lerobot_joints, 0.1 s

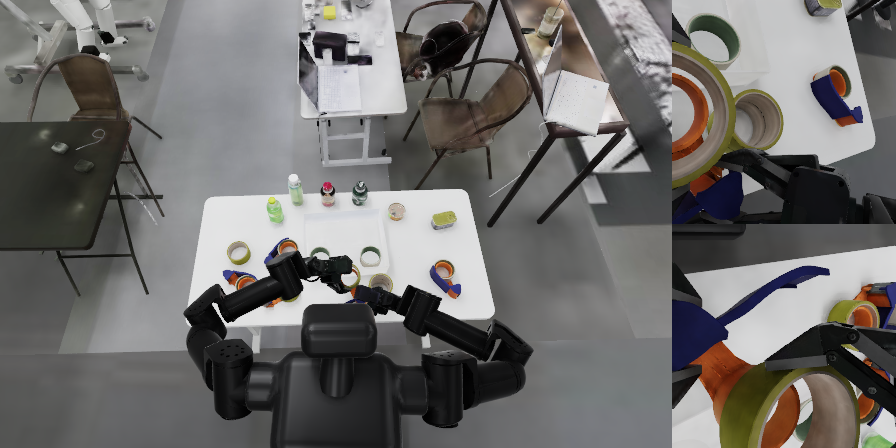R joints -24 -54 59 -128 -19 48 18, 345 -75 125, 30 54 -79, 95 -23 20, 44. L joints -42 37 -64 -111 11 40 -40, 412 -29 181, 13 -68 -73, -98 3 -21, 90. Camera -100 -17 1474, 49 3 -87, 3 -100 -2
{"right_j1.pos": -24.2, "right_j2.pos": -54.2, "right_j3.pos": 58.7, "right_j4.pos": -128.4, "right_j5.pos": -19.3, "right_j6.pos": 48.2, "right_j7.pos": 17.5, "right_grip.pos": 41, "left_j1.pos": -41.7, "left_j2.pos": 36.6, "left_j3.pos": -63.7, "left_j4.pos": -111.4, "left_j5.pos": 11.1, "left_j6.pos": 39.6, "left_j7.pos": -40.3, "left_grip.pos": 85}

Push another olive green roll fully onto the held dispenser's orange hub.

{"right_j1.pos": -24.2, "right_j2.pos": -54.2, "right_j3.pos": 58.7, "right_j4.pos": -128.4, "right_j5.pos": -19.3, "right_j6.pos": 48.2, "right_j7.pos": 17.5, "right_grip.pos": 0, "left_j1.pos": -41.8, "left_j2.pos": 36.3, "left_j3.pos": -63.9, "left_j4.pos": -110.8, "left_j5.pos": 10.9, "left_j6.pos": 39.1, "left_j7.pos": -40.2, "left_grip.pos": 46}
